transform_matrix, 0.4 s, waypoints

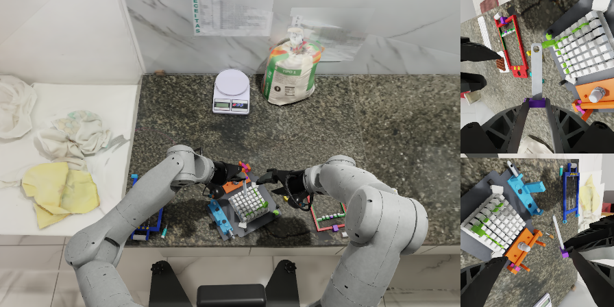R 436 -129 205, 20 67 -72, 14 70 70, 79. L 472 -55 195, 17 -70 -69, 8 71 -70, 23. Camera 8 12 1236, 47 -2 -88, -2 -100 2
right matrix: -0.970 0.142 0.200 0.436 0.241 0.703 0.669 -0.129 -0.045 0.697 -0.716 0.205; gripper: 0.079
left matrix: -0.982 0.082 0.173 0.472 -0.065 0.707 -0.704 -0.055 -0.180 -0.703 -0.688 0.195; gripper: 0.023

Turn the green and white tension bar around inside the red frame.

right matrix: -0.786 0.526 0.326 0.426 0.607 0.554 0.570 -0.172 0.119 0.646 -0.754 0.181; gripper: 0.080
left matrix: -0.982 0.081 0.173 0.472 -0.066 0.708 -0.703 -0.055 -0.180 -0.702 -0.689 0.195; gripper: 0.011
